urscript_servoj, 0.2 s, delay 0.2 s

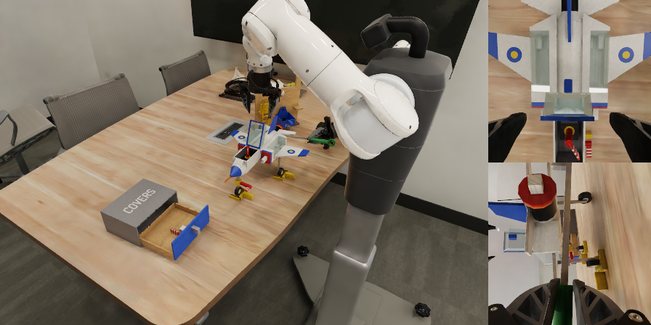R joints -68 -13 4 -72 119 29 77, 274 -300 87, 48 88 -6, -12 0 -99, 14. L joints -38 -89 37 -81 -83 50 -47, 404 -73 269, 0 -9 -100, -100 -1 0, 76. Camera -65 823 744, 42 -71 -56, -86 -51 0
servoj([-1.1787, -0.2241, 0.0670, -1.2603, 2.0805, 0.5146, 1.3520]) # right
rq_move(212) # right
servoj([-0.6616, -1.5604, 0.6381, -1.4151, -1.4547, 0.8718, -0.8181]) # left
rq_move(20) # left

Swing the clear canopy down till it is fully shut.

rq_move(255) # right
servoj([-0.6362, -1.5622, 0.6401, -1.4185, -1.4600, 0.8700, -0.7865]) # left
rq_move(18) # left
